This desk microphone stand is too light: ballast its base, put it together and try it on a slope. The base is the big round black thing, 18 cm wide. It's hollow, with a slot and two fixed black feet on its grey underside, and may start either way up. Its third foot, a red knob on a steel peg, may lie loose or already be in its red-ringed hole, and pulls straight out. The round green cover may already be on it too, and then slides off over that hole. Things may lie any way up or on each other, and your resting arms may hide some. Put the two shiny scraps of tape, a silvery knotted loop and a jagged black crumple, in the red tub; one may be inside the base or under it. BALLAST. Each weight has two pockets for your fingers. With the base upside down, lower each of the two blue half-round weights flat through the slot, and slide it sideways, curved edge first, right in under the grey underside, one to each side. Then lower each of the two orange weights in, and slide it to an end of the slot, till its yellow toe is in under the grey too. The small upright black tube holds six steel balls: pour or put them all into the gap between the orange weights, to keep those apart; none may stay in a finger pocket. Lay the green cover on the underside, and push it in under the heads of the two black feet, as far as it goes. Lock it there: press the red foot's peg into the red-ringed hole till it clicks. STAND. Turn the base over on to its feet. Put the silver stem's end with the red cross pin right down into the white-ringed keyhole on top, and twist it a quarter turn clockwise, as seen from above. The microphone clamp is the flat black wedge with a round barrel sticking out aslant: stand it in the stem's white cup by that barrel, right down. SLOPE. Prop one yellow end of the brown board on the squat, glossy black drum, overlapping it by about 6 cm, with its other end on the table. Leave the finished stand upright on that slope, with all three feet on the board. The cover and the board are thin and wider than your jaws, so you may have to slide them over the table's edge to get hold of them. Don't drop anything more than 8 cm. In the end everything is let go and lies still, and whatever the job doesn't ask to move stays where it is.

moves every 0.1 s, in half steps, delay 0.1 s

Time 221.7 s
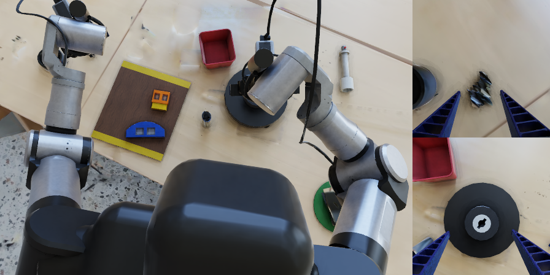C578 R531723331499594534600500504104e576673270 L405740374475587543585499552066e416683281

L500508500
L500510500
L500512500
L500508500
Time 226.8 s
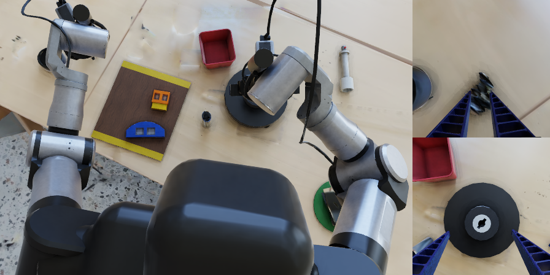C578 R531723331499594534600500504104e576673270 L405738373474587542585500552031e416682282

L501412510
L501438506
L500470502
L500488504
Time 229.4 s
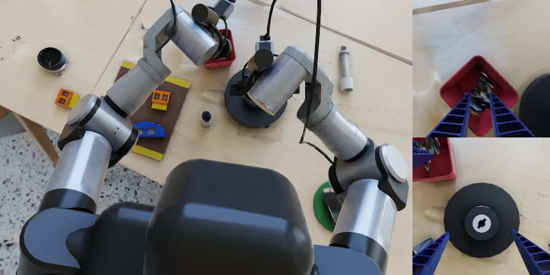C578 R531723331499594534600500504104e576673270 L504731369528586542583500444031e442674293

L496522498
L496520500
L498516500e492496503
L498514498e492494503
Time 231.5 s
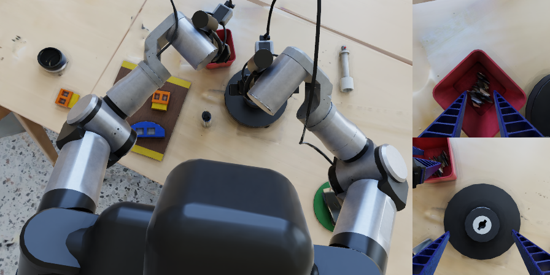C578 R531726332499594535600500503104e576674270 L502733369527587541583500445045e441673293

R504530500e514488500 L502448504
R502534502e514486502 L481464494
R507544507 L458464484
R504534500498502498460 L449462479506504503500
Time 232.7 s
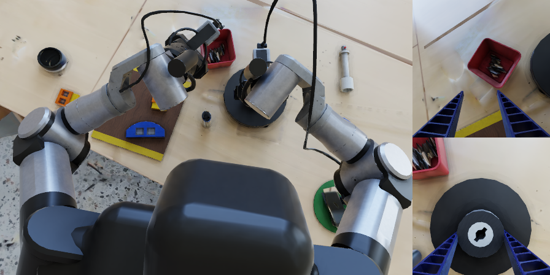C578 R531736333499594534600500503073e578673269 L488717357527573563563536431056e414677286

L490494465526522515500
L490494465526522515500
L490494465526524513500
Re508488503 L488494465524524514500
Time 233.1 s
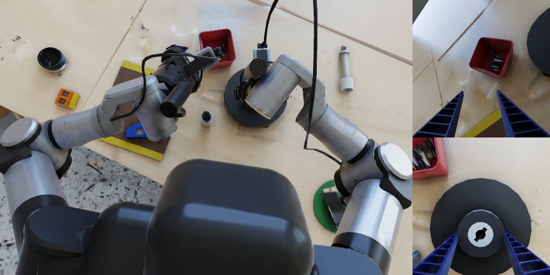C578 R531736333499594534600500503073e578672269 L485715350531562572547556432056e405678280

Re509486505 L488494463524522516500
L490494463526522515500
L489496459524524514500
L487496459524522514500
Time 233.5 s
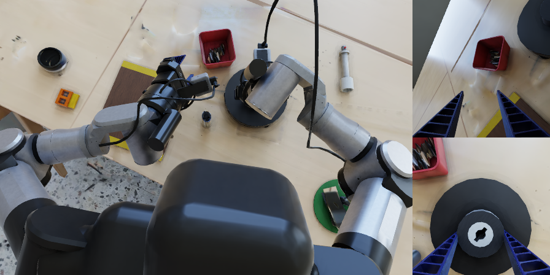C578 R531736333499594534600500503073e579671270 L483713344537552577529573438056e396677273

L488494461524522516500
L487496459524524516500
L485494459526522515500
L485496455524522516500
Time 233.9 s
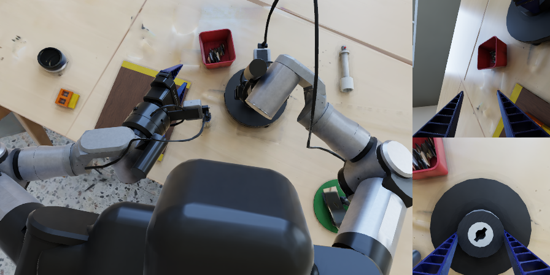C578 R531736333499594534600500503073e579671270 L480711336544540580510587451056e388673265

L487494455522522516500
L485492457524520516500
Re506490503 L485492455524520516500
Re506488503 L483496454522520516500
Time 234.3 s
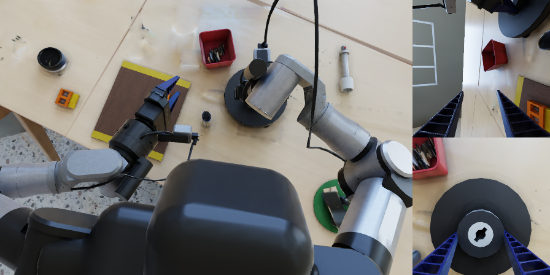C578 R531736333499594534600500503073e579670270 L477708327554529579491595471056e380668256

L483492454524520516500
L483494456522518516500
L486496461518516514500
L491496471513512511500
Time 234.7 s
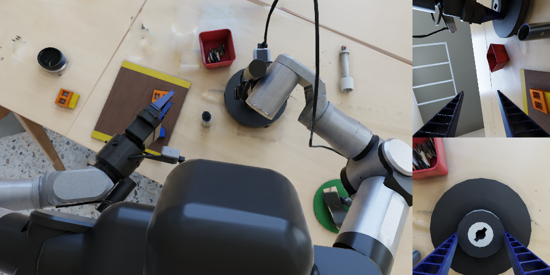C578 R531736333499594534600500503073e580669270 L474706319561523576478597488056e375663250

L491498477511508507500
L492498481509506505500
L492500485507506507500
L495498489505506506500
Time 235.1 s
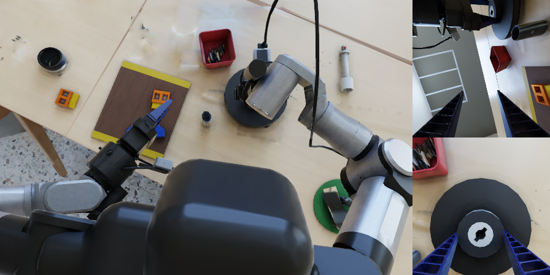C578 R531736333499594534600500503073e580669270 L473705315564521574473596497056e373659248

L495498490504504504500
L495498490504502504500
L495500490504502504500
L495498490504504504500
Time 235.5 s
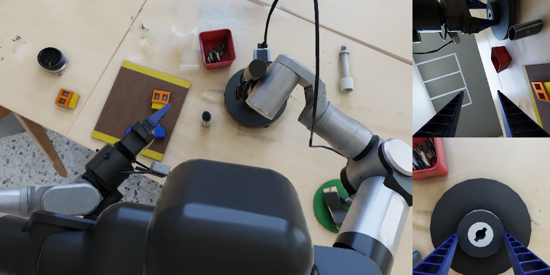C578 R531736333499594534600500503073e580669270 L472705313566520573470595501056e373657247

L495500492
L498500496
hold
hold
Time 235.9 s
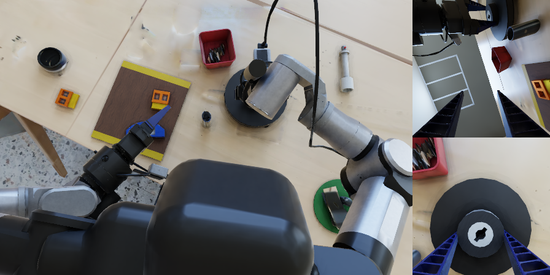C578 R531736333499594534600500503073e580668271 L472705312566520572469595502056e373658247

hold
R498470500 L513498493
R496440500500502502490 L527500487
R495428507 L531498487
R484440502503508506490 L534496484
R469448495501514510490 L542496479
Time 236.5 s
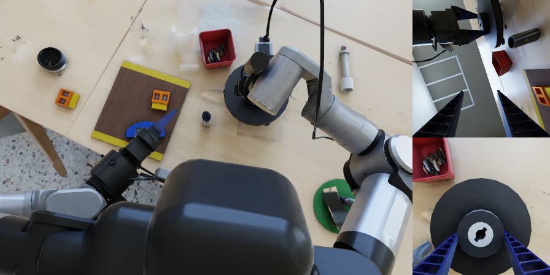C578 R530724332499594533600502499073e580665273 L478705309566520572468595502056e374662246

R455454493500518516490e492476517 L532496484
R449458492500520518490e492476517 L517498494
R453462493500520516490 L512498497
R449464490498520516490 L511498495
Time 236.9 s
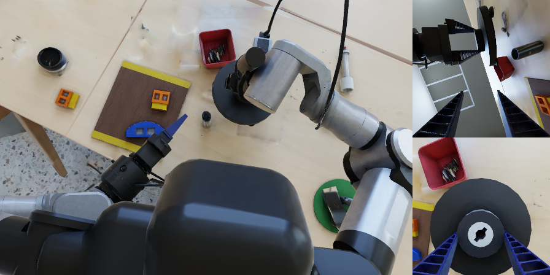C578 R519715329492594533597515482073e578661276 L483705306566520572469595502056e377668246

R451466489500518516490 L511498495
R459470492500516514490e495476513 L510498497
R467476494499512510490e499470512 L508498499
R486484502502506504490 L506498499
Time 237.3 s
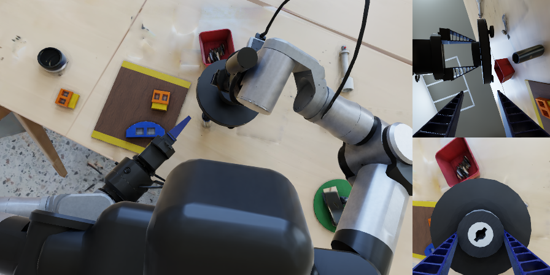C578 R512710327487594533593523471073e576660277 L484705305566520572469595502056e377670245

R488490499500504504490 L504498500
R486488498501508506490 L504498500
R482486498501508506490e501478508 L504498500
R484488500500504504490e503472508 L504498500
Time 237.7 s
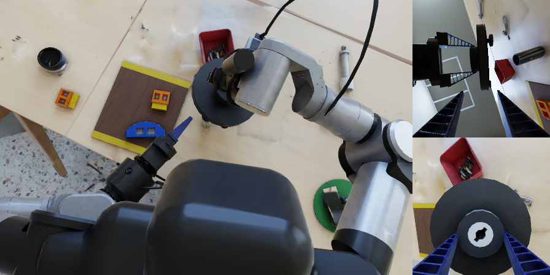C578 R508709326485593533591526467073e576658278 L485705305566520572469595502056e378671245

R492490501500502502490
R492492501500504504490 L502498500
R492492501 L502498500
R490490501500504504490 L504498500
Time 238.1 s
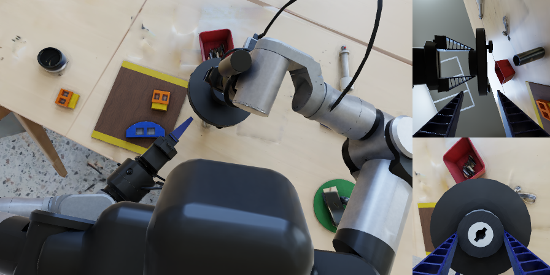C578 R507707326485593533589527465073e576654279 L485705305566520572469595502056e378671245

R490490501e502482504 L504498500
R492492501e504478504
R500496504
hold
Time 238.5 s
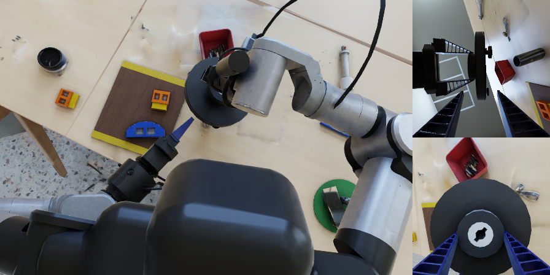C578 R506706325484593533589528464073e576652280 L486705305566520572469595502056e379672245

hold
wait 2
L514506519
L526510535
L517506528
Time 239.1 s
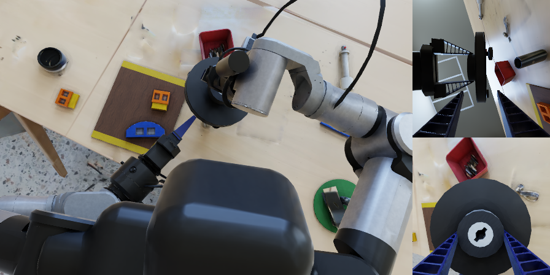C578 R506706326484593533589528464073e576652280 L489706308566520572470595501056e380674247

L515504523502498500500
L519510522
L517506524
L508506519
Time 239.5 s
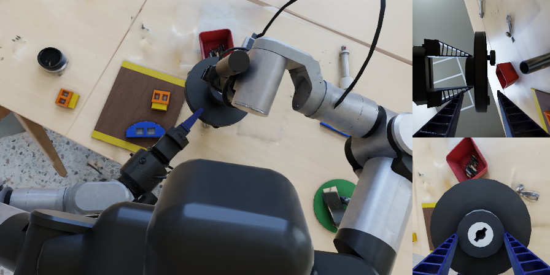C578 R506706326484593534589529464073e576652280 L492707312566520573470595501056e384678250

L508504515
L509504513
L509502511
L507502509
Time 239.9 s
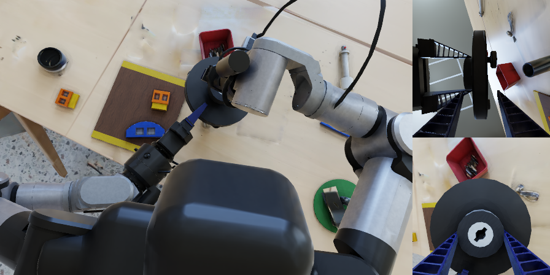C578 R506706326484593534589529464073e576652280 L494707315565519573470595502056e386680253

L505504510
L505504510
L505504510
L505502508
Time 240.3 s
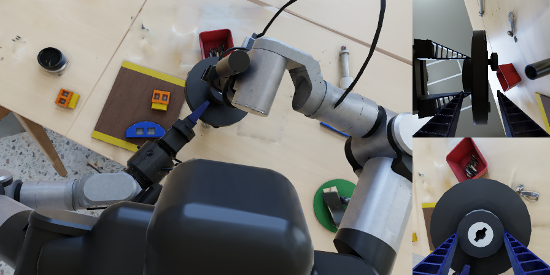C578 R506706326484593534589529464073e576652280 L495708316565519573470595501056e387680254

L503502506500500502460
L500502502500500502460
L500500502500500500460
L500500500500500500478
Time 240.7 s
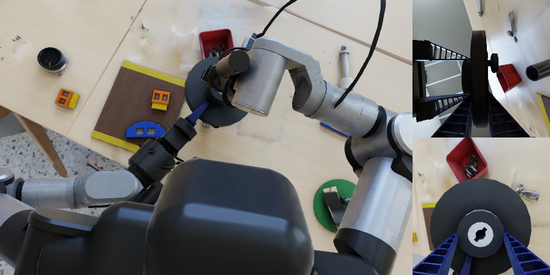C578 R506706326484593534589529464073e576652280 L496708317565520573469595502020e388681254

L498500500500500500481
L498500500500500500481
L500500500500500500481
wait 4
R500500500500502500517
R500500500500502500517
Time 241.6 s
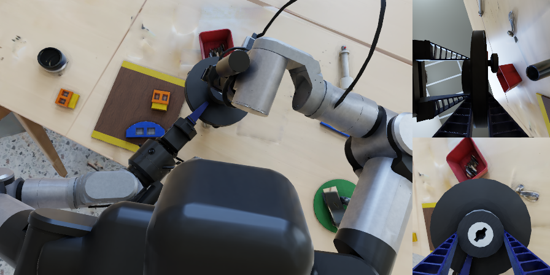C578 R506706326484593534588529463074e576652280 L496708317565520573469595502020e388681254

R500500500500500500513
R500504496
R500504496
R500504496
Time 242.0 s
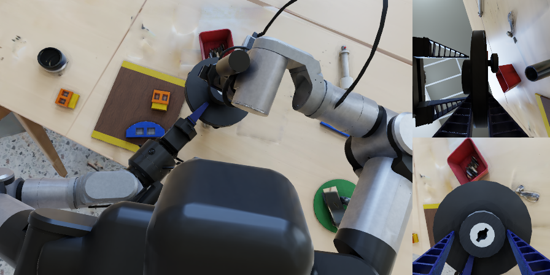C578 R506705326484593534588529463087e577651280 L496708317565520573469595501020e388681254

R500504496
R504478485
R510452477
R524442481
R536450484
R551472492e548466477
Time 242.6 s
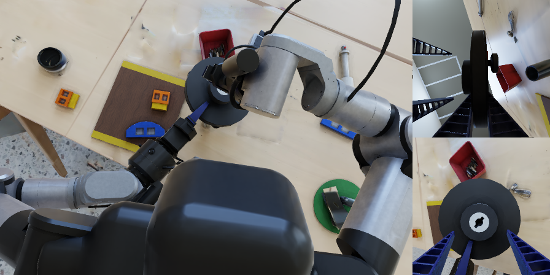C578 R510696322484593534588529463088e581647278 L496708317565520573469595501020e388681254

R563490501e555472470
R571504502
R566506499
R566510497 L506498499487500489490
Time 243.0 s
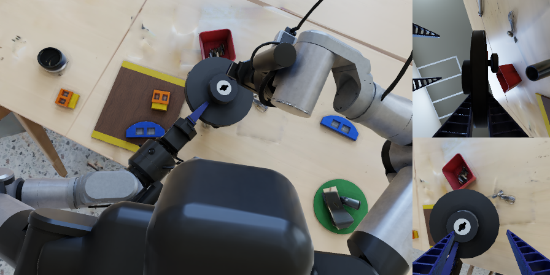C578 R524694323484593534588529463088e591643272 L496708317565520573469595501020e388681255

R566514497496502498500 L514496498474500479490
R564522493492502499460 L520488496473502475490
R562524493492502499460 L520486496473502475490
R563532489492502497460 L518490496469502477490
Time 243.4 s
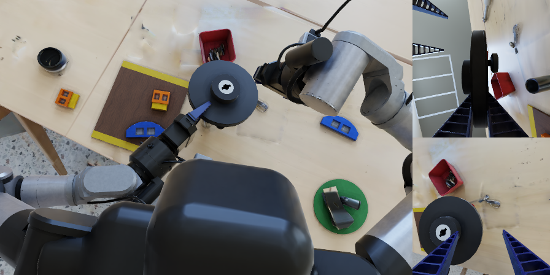C578 R537698322485594531589526462055e598643265 L498708316569524569486597481020e387680256

R559536488492502497464 L520486496469502477490
R557540486490504497476 L520486496472502479490
R557540486487504495490 L520486496470502479490
R557540486487502495500 L520486496468500481490
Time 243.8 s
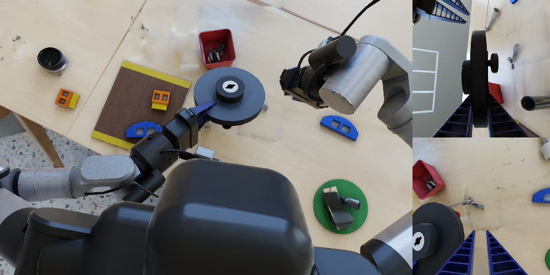C578 R551706320489596525589521460019e603644259 L502707315574529561502589455020e387677260

R559542484489504495500 L520486496468500483490
R559542484490504497500 L520486496468500483490
R559542486488502497500 L518486496468500485490
R559542486487504495500 L519486494466498486490
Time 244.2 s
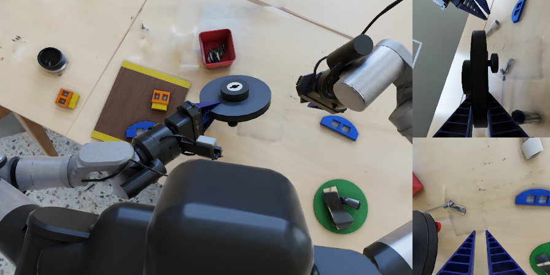C578 R561713318491598519589516458019e605645256 L505706315576535555511576436020e388674265

R557542484489504495500 L520488496466496488490
R557542484489504495500 L517488494466496488490
R559542484489504495500 L517488494466496488490
R559542486489502495500 L515490494467494490490
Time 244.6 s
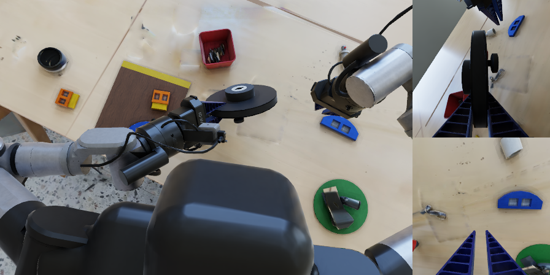C578 R572721315495599512589510456019e606647253 L509704313578542547520555419020e390671271

R561542485487504495500e499522494 L513492495467492492490
R559542484487504495500e498524496 L513494493467490492490
R555540484490504497500 L513494493467488490490
R557540486490504497500 L511496491467488490490
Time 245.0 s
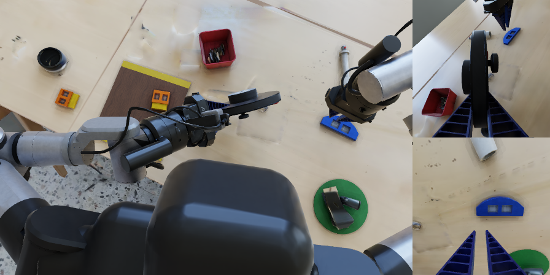C578 R586730312499600504589503454019e606650253 L511704311577549541531527409020e392670275

R557542484489502495500 L509498491467488490490
R533526488494502497500 L509500489468486487490
R508510495 L507500487468484487490
R498504498 L504504483468482485490
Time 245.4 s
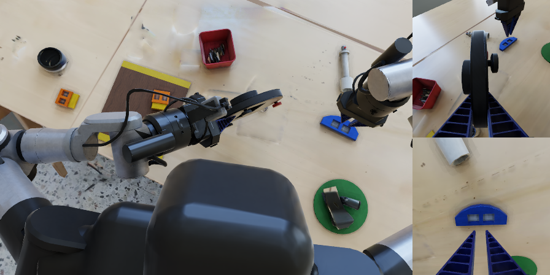C578 R592733311500600501588500453019e605652253 L512704309577551538543502410020e394673274

R498504498 L504502481470482485490
R500504498 L504506477470484483490
R500504498 L504506477472484481490
R500502496 L502508478472482481490
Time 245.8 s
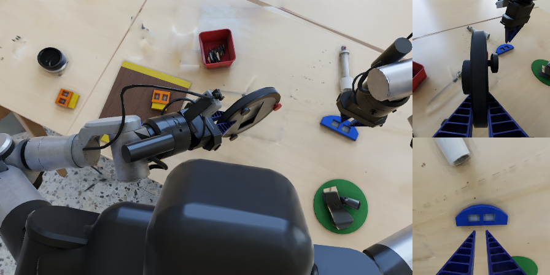C578 R592734311500600501588500453019e605652253 L512706306578550538554477419020e394678268

R500502496 L501504476474482479490
R500504498 L499506476473482477490
R500504498 L497508474473482477490
R500502496 L495510474475480477490
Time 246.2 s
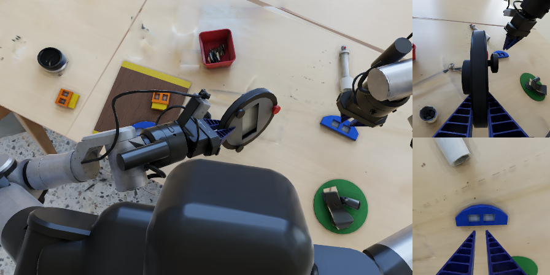C578 R592734311500600501588500453019e605652253 L511708303579546540559457432020e393684258

R498502496 L497508472477480476490
R498502496 L495510470475482475490
R500504498 L495510470475482475490
R500504498 L491514473477480474490
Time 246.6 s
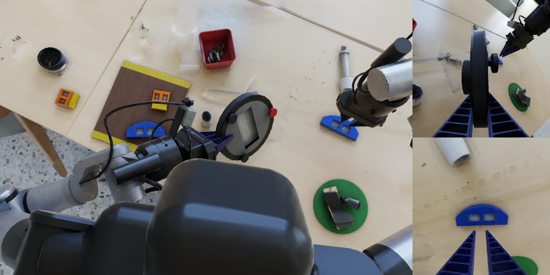C578 R592734311500600501588500453019e605652253 L510710297581538545558434452020e393689240

R500502496 L493512473477480472490
R500502496 L489516473477482474490
R500502498 L489516471477482474490
R500502498 L489518471477480474490
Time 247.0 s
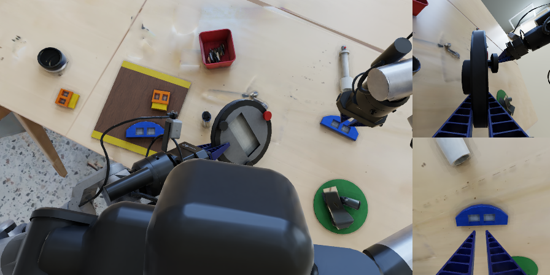C578 R592734311500600501588500453019e605652253 L507713292581531550551420469020e394690224

R500502496 L489518471477480472490
R500502496 L487518469477480472490
R500502498 L487520469475482475490
R500502498 L488520467475482475490
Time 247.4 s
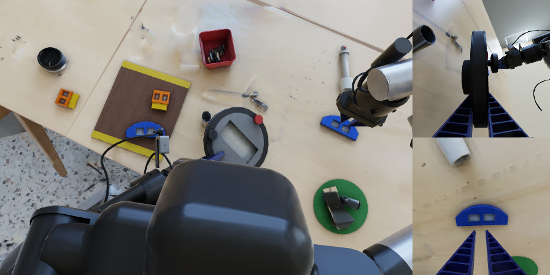C578 R592734311500600501588500453019e605652253 L504717287578525558537408489020e396687209

R500502496 L488518467475480473490
R500502496 L486524467475480473490
R500502498 L487528471478484478490
R500502498 L494520479484490486490
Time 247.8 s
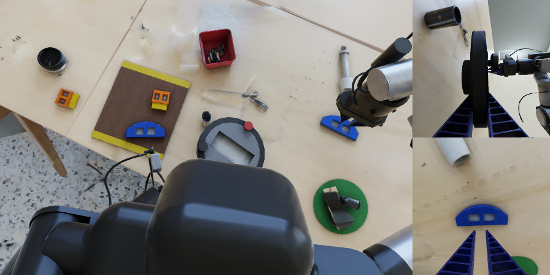C578 R592734311500600501588500453019e605652253 L501722281574522564521403509020e398683200

R500504496 L499518490493494491490
R500502496 L502518496497498494490
L502518498
R500502496 L502512500498498496490
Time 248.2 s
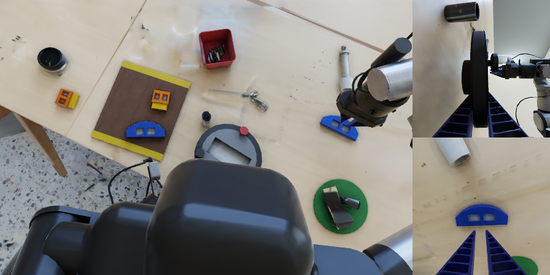C578 R592734311500600501588500453019e605652253 L501727280573521565518402512020e399683199

R500502498 L502510498
R500502498 L502506498
R500502498 L502504500
R500502496 L504504500
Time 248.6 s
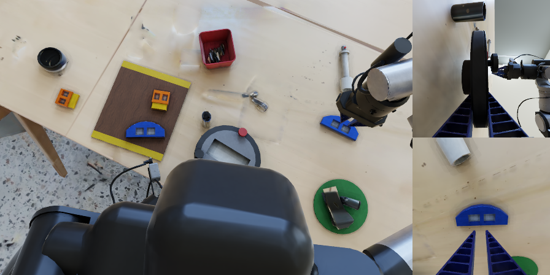C578 R592734311500600501588500453019e605652253 L500729279572522565518402513020e399684200

R500502496 L504506498
R500502498 L504504500498498496490
hold
L502496500
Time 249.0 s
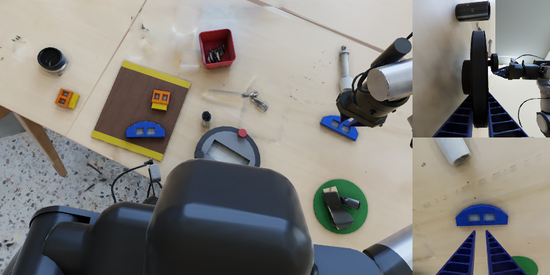C578 R592734311500600501588500453019e605652253 L500731279572522566517402514020e399684200

L502496500
L502496500
L502496500
L502496500
L502496500
L502496500
hold
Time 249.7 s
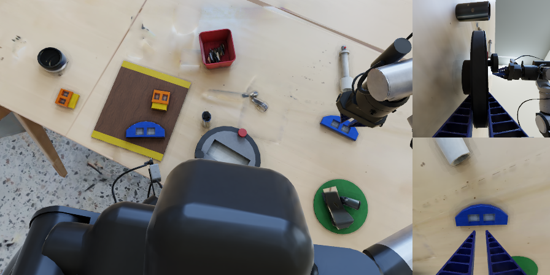C578 R592734311500600500588500453019e605652253 L500731279572522566516402514020e400685200

hold
R502522500 L502504500
R502540500 L500510500
R502532498 L500512500
R502522500 L500510500
R502524504 L500510500
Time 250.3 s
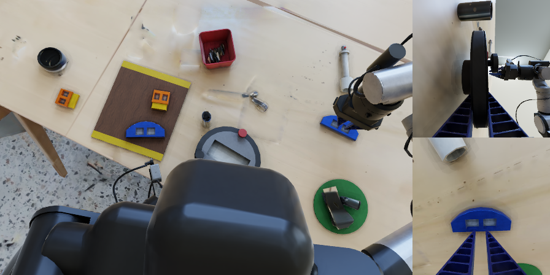C578 R592740311500600500588500453019e604655253 L501732279572521566516402514020e400685201

R502524500 L500510500
R502518502 L500508500
R502508502500498500482 L500510498496500504537
R500502502500498500482 L498512496493500509537
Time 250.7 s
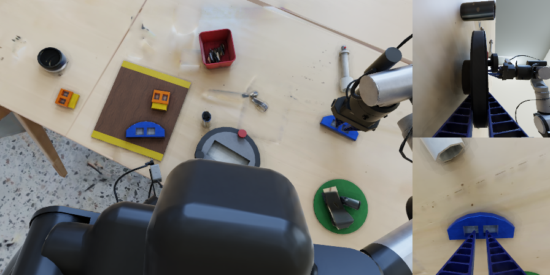C578 R592744310500600500588500453007e604656253 L501733279572522566516402515028e400685201

R500500502500500500494 L496514496491500509529
R500500502500500500494 L496514496491500509509
R500500502502500500494 L496514496491500509500
L495514494493500509500
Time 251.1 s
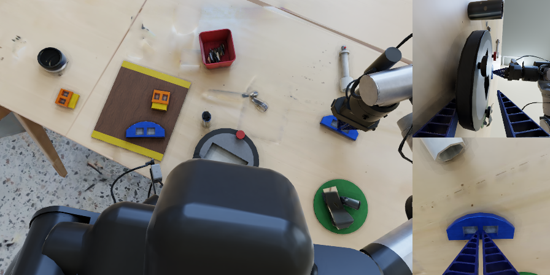C578 R592744311500600500588500453008e603657253 L500735279571531564522405521056e401685198

L496512496495500509500
L498508498
L498504498
L498504498
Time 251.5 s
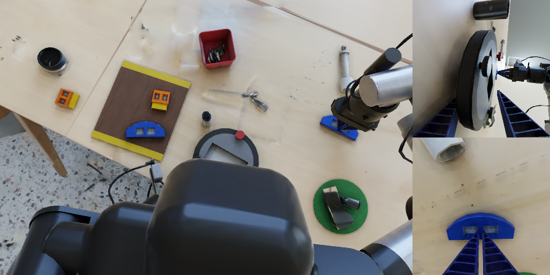C578 R592744311500600500588500453008e604656253 L500736278570534563525406523056e402684196

L498506498
L498506498
L498506496
L498506496
L498506496
L498506498
L498506498
L498504498
L500504498
L500504498
L498504498
L498504498
L498504498
L498504498
L498504498
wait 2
R498470500 L489502489
R496440500 L478500478
R495424507 L475498475
R472440499 L470496469
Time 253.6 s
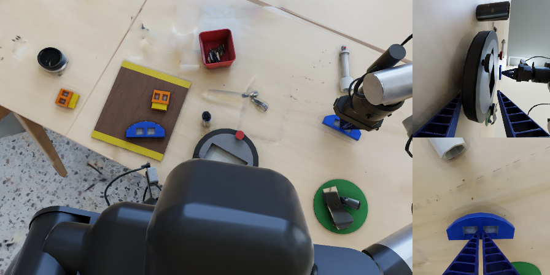C578 R591735310500600500588500453008e605653252 L496737275569535563526406523056e399680195

R451458489 L464494466
R438474485 L468472469
R440480484 L477446476
R461486490 L489456489
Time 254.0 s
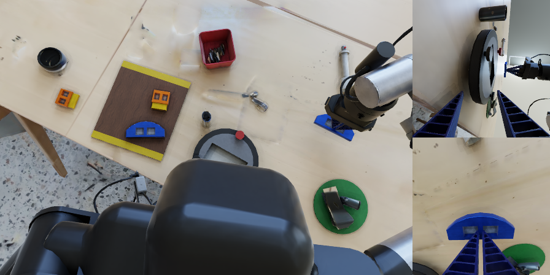C578 R580730306500600500588500452008e606651252 L490730269570535563526406523056e393672194

R459488490 L486460500500506502500
R444486486 L479448508501514506500
R434486483500498500494 L477476529501522512462
R436486483 L477514543500528518462
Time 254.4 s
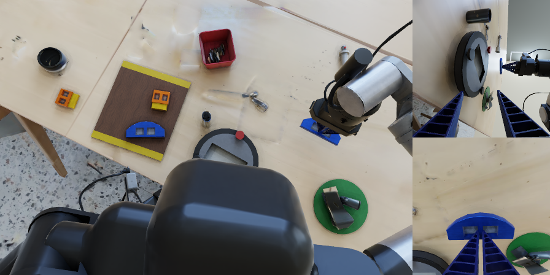C578 R570727303500600499588500452008e605651253 L486724270573539556533408521042e385665200

R434488483 L474524553500528522477
R434488481 L474520557501526524495
R434490481 L472516559501526526500
R434490483502500500494 L470516560501524528500
